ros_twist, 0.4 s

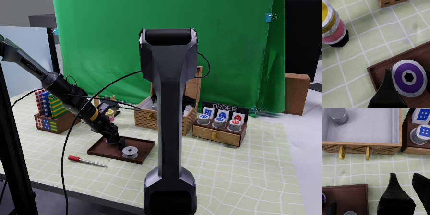R 399 -193 130, 52 -3 -85, -5 -100 0, 30. L 338 30 29, 53 -21 -82, -38 -93 0, 50. Camera -370 -413 490, 87 31 -39, 34 -94 0

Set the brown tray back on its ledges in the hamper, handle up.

right_twist: {linear: {x: 0.000, y: 0.000, z: 0.000}, angular: {x: 0.00, y: 0.00, z: 0.00}}
right_gripper: {position: 0.030}
left_twist: {linear: {x: 0.046, y: 0.086, z: 0.143}, angular: {x: 0.00, y: -0.01, z: 0.00}}
left_gripper: {position: 0.008}
